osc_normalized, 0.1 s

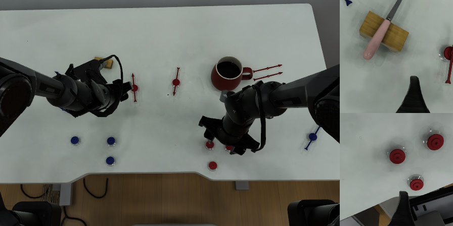R 196 -129 97, -9 5 -99, -48 -88 0, 51. L 343 159 92, 46 -8 -88, 30 -92 25, 51. Camera -1 5 855, 35 0 -94, -2 -100 -1

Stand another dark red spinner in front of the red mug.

[-0.008, -0.065, 0.008, 0.014, 0.022, -0.088, -0.05, -0.005, -0.066, -0.005, 0.068, -0.065, -0.055, -0.04]
